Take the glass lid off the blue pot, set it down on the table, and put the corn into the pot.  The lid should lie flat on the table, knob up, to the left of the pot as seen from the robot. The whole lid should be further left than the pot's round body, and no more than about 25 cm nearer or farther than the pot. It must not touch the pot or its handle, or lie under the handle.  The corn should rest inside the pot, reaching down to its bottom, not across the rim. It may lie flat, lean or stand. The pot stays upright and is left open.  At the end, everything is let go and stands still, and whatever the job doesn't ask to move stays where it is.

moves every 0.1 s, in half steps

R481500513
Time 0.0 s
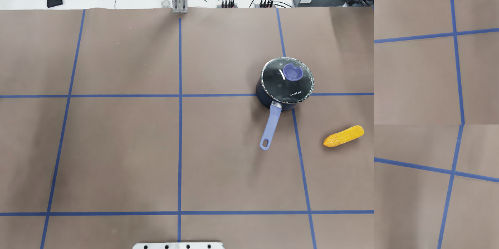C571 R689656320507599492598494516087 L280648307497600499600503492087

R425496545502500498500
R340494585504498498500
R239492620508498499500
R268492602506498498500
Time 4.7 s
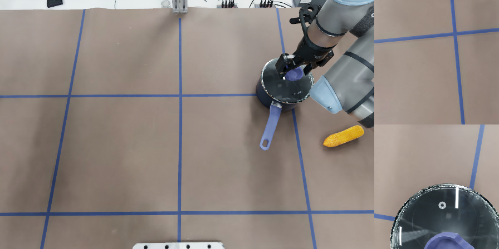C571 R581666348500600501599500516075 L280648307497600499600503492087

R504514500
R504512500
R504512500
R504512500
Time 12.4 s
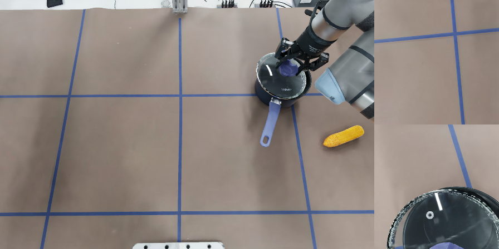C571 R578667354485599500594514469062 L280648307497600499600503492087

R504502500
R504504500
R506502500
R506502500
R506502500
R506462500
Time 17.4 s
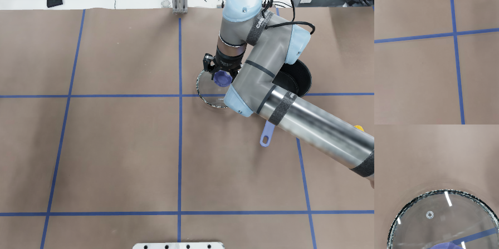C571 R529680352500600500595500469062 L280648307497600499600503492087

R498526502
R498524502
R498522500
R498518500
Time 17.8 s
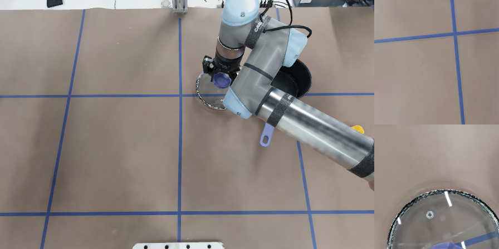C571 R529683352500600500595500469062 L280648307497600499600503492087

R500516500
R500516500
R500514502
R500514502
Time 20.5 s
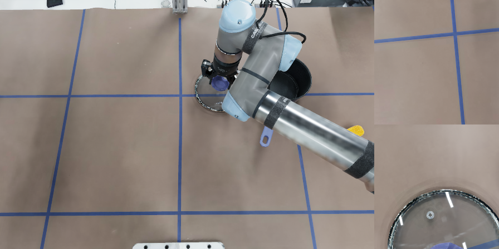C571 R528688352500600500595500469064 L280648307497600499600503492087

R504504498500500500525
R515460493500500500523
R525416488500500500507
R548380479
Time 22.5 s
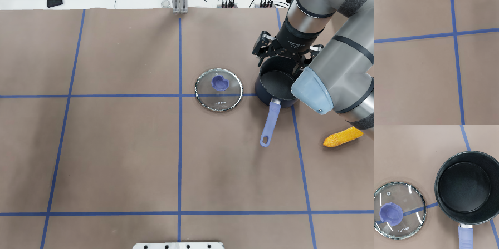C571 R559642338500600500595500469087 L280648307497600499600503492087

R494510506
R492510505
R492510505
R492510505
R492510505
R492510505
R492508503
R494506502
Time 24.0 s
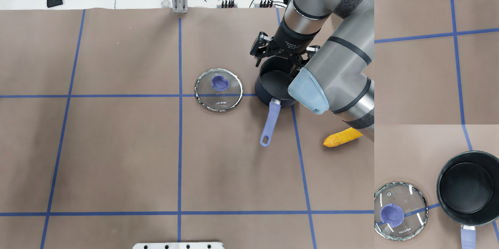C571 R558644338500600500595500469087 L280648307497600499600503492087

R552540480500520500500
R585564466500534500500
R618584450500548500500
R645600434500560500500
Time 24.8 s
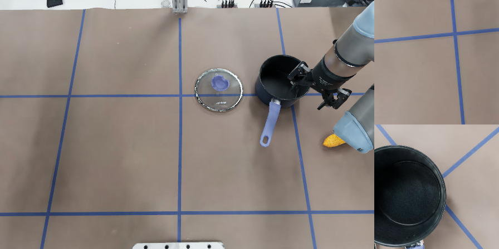C571 R588663324500600500573500432087 L280648307497600499600503492087

R685574373500578500500
R671558376500572500500
R650542386500564500500
R623530402500554500500
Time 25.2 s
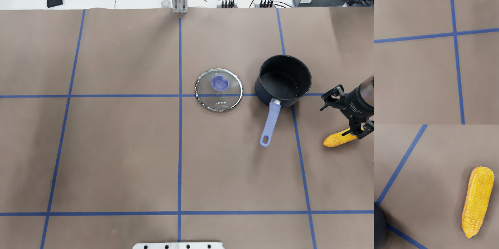C571 R609671309500600500549500413087 L280648307497600499600503492087

R591518426500540500500
R558510452500526500500
R534504472500516500500
R517502485500508500500
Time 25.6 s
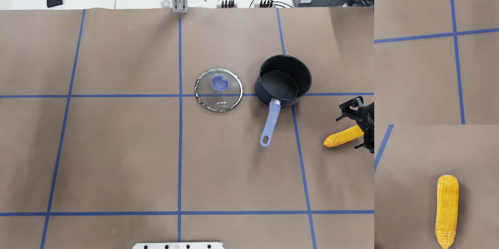C571 R618673302500600500537500407087 L280648307497600499600503492087

R509500493
R504500496
hold
hold
hold
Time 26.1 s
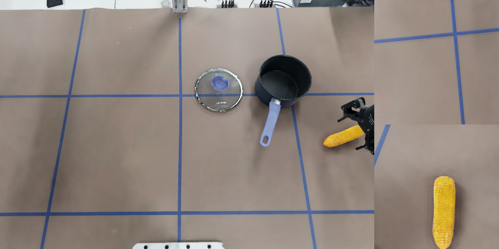C571 R618673301500600500536500407087 L280648307497600499600503492087

R510508503500502500487
R518516505500502500487
R522520508500502500487
R527528510
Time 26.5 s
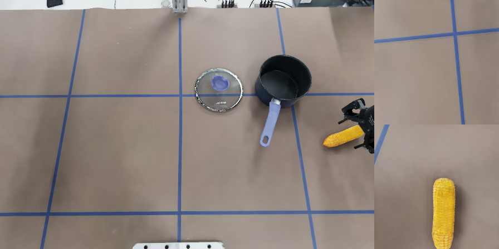C571 R619675302500600500536500407076 L280648307497600499600503492087

R527532510500504500500
R525532510
R526536508
R524538508
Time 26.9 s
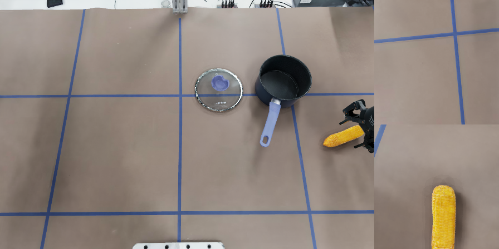C571 R622678303500600500535500406074 L280648307497600499600503492087

R520538507500504502500
R518538505
R514538505
R510536505
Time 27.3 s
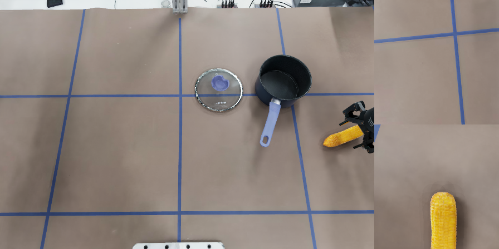C571 R625683304500600500533500406074 L280648307497600499600503492087

R508534505
R506530502
R504528502
R504526502
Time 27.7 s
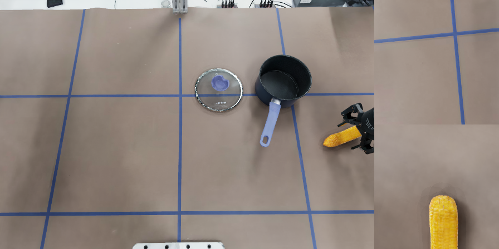C571 R626687304499600500533500406074 L280648307497600499600503492087

R504524502
R504522502
R502520502
R502518502
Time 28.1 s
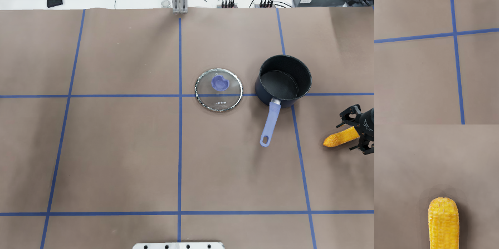C571 R626689304499600500533500406074 L280648307497600499600503492087

R502516502500502500489
R502514502500502500488
R500514502500502500489
R500512500
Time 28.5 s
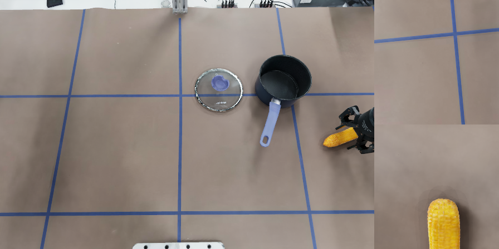C571 R626691304499600500532500405064 L280648307497600499600503492087

R500512500
R500512500
R500510502
R500510502
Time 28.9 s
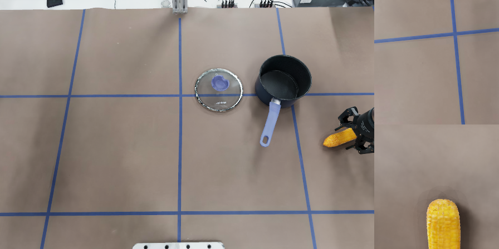C571 R626692304499600500532500405063 L280648307497600499600503492087

R500510502
R500510502
R500510500
R500510500
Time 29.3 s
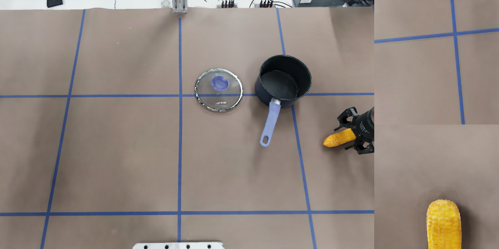C571 R626693304499600500532500405063 L280648307497600499600503492087

R500510500
R500510502
R500508502500500498460
R500504502500500498460
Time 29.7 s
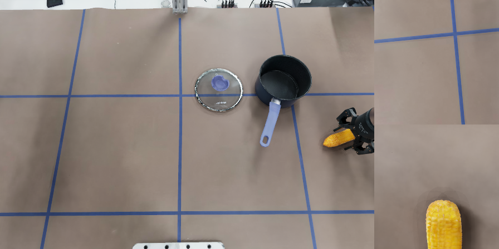C571 R626694304499600500532500405063 L280648307497600499600503492087

R500502502500500500460
hold
R500500500500500500460
R500500500500500500463
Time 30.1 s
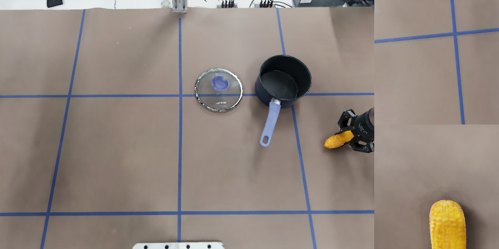C571 R626694304500600500532500405035 L280648307497600499600503492087

R502498500500500500466
R502498500500500500466
R487462515500498500466
R474426530
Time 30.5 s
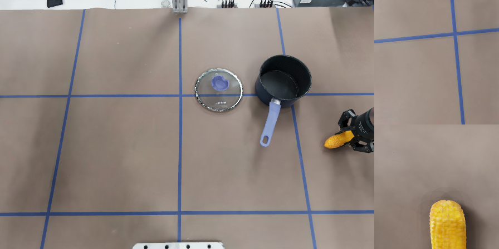C571 R626693304500600500532500405035 L280648307497600499600503492087

R452400553
R435384570
R424382583
R415382592
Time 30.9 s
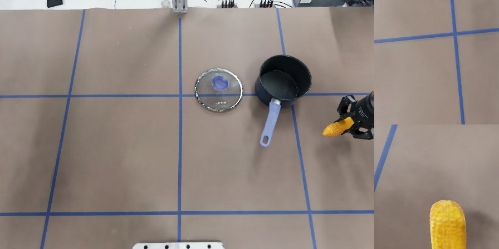C571 R619680312500600500533500406035 L280648307497600499600503492087

R411386598500498500490
R407390602
R404392604
R402396605500496500490
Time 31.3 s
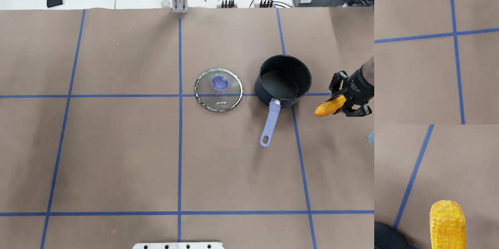C571 R608667324500600500534500406035 L280648307497600499600503492087

R424420581
R450446557
R472468532
R487484517
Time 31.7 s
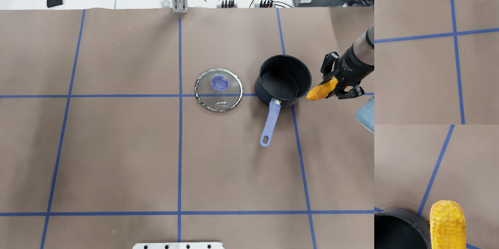C571 R600660331500600500535500406035 L280648307497600499600503492087

R495492510
R498496506
R500498504
hold
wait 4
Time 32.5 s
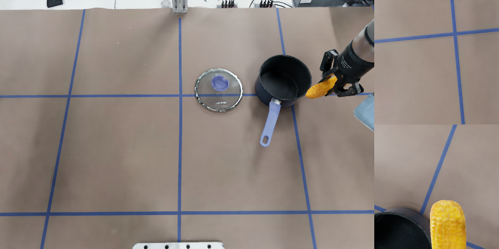C571 R600659333500600500535500406035 L280648307497600499600503492087

hold
R480510525
R430530581
R380544632500498500490
R362546641
R386536612
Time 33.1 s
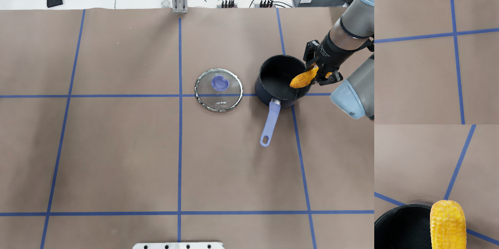C571 R589663345500600500535500406034 L280648307497600499600503492087

R421522573
R455512537
R477508516
R487504507
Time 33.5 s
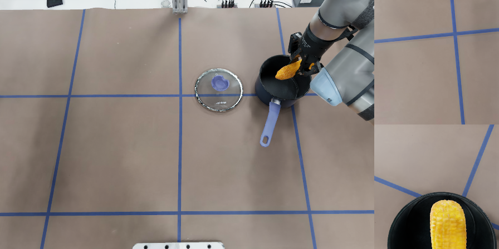C571 R582665352500600500536500407034 L280648307497600499600503492087

R492504501
R494502500
R496502500
R496502498
R496502498
R496502498
R496502498
R496502498
R496502498
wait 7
R496510502
R492522503
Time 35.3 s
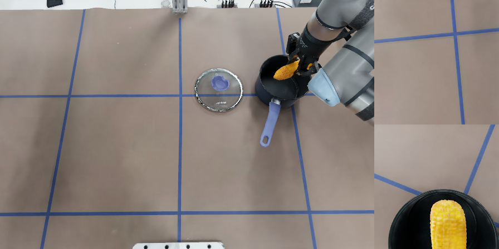C571 R581665352500600500536500407034 L280648307497600499600503492087

R486532503
R486536503
R488540501
R492544501
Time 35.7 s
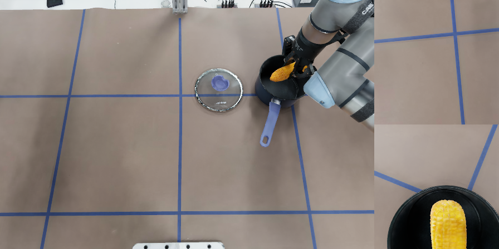C571 R579669352500600500536500407034 L280648307497600499600503492087

R496548500
R500548500
R500548500
R502548500
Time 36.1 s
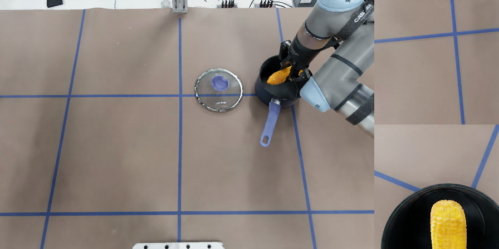C571 R579675352500600500536500407034 L280648307497600499600503492087

R502550500
R502548500
R502546498
R502542498
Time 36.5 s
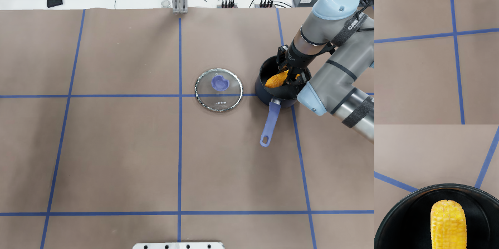C571 R579680352500600500536500407034 L280648307497600499600503492087

R502538498
R502536500
R502532500
R502530500
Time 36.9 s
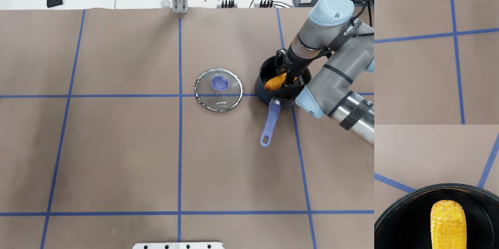C571 R579684352500600500536500407035 L280648307497600499600503492087

R502524500
R502522500
R502520500
R500520500
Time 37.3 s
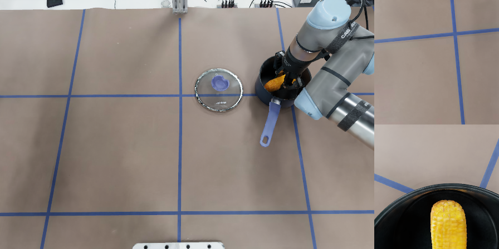C571 R579687352500600500536500407035 L280648307497600499600503492087

R500518498
R500518498
R502516498
R502516500
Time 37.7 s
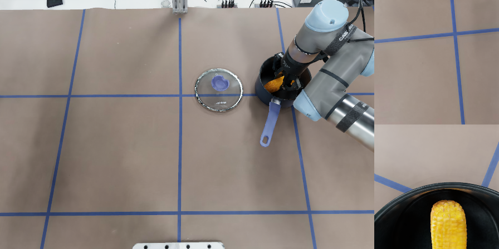C571 R579689352500600500536500407034 L280648307497600499600503492087

R502514500
R502512500
R502512500
R502512500
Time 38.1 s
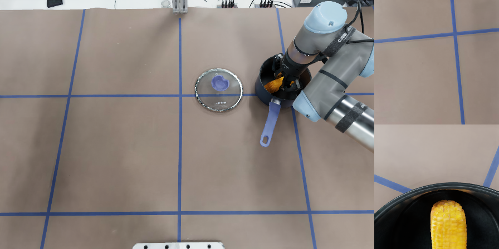C571 R579690352500600500536500407034 L280648307497600499600503492087

R502512498
R502510498
R502510498
R502510500
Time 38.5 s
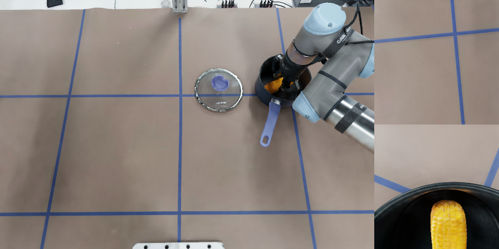C571 R579691352500600500536500407034 L280648307497600499600503492087

R502512500
R502512500
R502510500
R502508500
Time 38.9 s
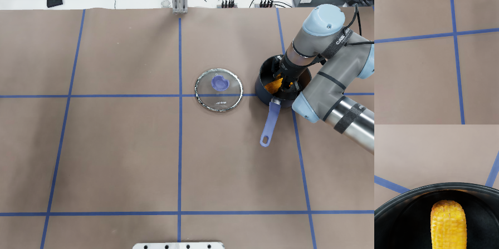C571 R579692352500600500536500407034 L280648307497600499600503492087

R502506498
R502504498
hold
hold
hold
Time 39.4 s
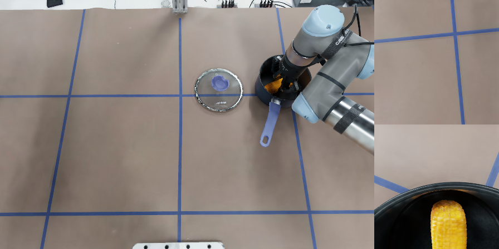C571 R579692352500600500536500407034 L280648307497600499600503492087

R502502500498500498516
R502502500498500498516
R502500500498500498516
R500498500500498500516
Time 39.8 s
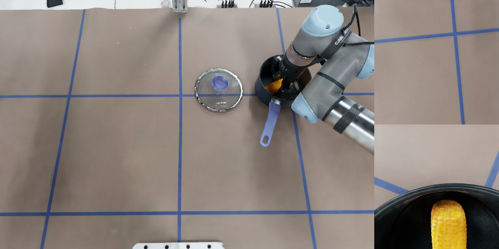C571 R579693352500600500536499407043 L280648307497600499600503492087

R496452500500498500514
R494404498
R486360495
R482332495
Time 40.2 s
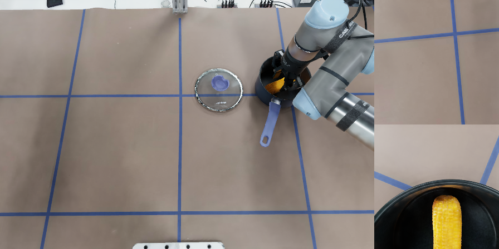C571 R578684352500600500537499407050 L280648307497600499600503492087

R469320488500500500537
R475360490500500500537
R463358485500500500537
R447360480500500500537
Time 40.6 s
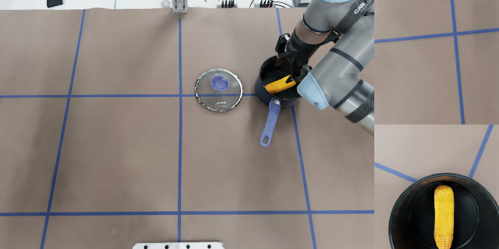C571 R575665350501600499537499407070 L280648307497600499600503492087

R430350473500500500525
R439380478500500500510
R455416483
R475450490
